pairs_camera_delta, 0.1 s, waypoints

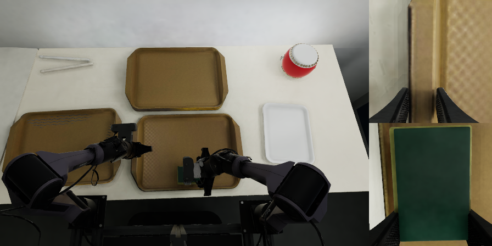R 55 192 891, -26 35 90, -3 -93 36, 57. L -193 103 924, 6 11 99, 100 -6 -6, 27. Camera 942, 2 -36 -93

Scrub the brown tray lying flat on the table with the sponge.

R: position x=+27 y=-35 z=+14 rotation rx=-0.3 ry=+0.1 rz=+0.0 grip=-41 | L: position x=+0 y=+0 z=+0 rotation rx=-0.3 ry=-0.3 rz=+0.0 grip=-27
